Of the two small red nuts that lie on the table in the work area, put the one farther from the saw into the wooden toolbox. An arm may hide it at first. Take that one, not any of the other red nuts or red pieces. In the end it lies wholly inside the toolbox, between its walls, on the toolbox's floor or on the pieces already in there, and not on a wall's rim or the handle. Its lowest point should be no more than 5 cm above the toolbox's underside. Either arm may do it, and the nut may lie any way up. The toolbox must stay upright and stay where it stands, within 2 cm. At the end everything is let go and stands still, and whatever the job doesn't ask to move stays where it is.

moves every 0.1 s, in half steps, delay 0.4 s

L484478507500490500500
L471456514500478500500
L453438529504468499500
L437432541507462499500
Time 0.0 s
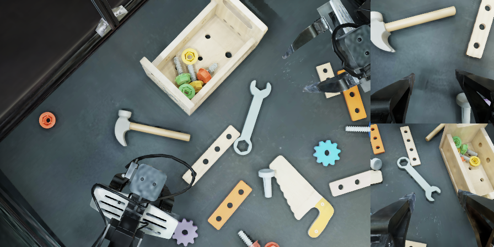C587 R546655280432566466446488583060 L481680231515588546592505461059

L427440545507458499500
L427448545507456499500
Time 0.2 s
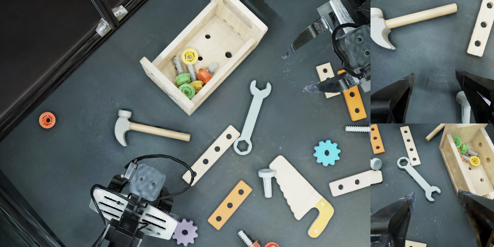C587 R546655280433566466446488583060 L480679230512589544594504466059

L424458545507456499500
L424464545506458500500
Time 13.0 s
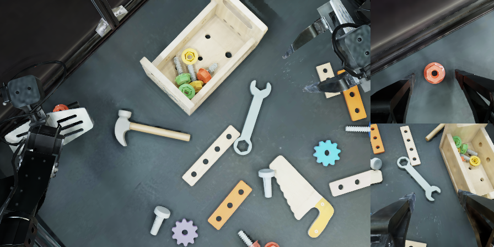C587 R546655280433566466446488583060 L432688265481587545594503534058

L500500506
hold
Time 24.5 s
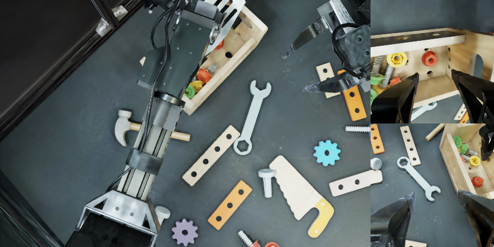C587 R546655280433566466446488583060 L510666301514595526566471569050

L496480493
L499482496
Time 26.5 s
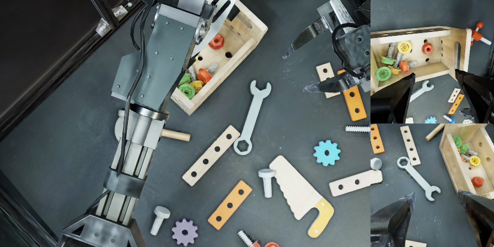C587 R546655280433566466446488583060 L507651298514595529566469569058

done
